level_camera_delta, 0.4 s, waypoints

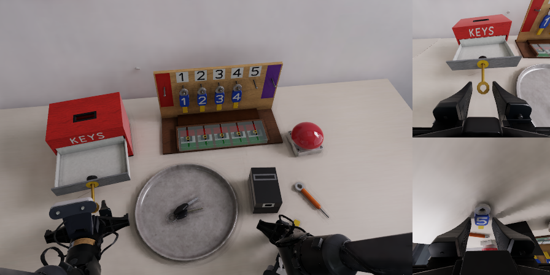R 204 682 228, 24 87 44, -88 0 48, 44. L -265 624 275, -25 50 83, 97 7 25, 44. Camera 698, 0 79 61, 100 0 0

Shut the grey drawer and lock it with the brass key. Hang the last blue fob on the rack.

R500497500500500500456 L500500500500500500456
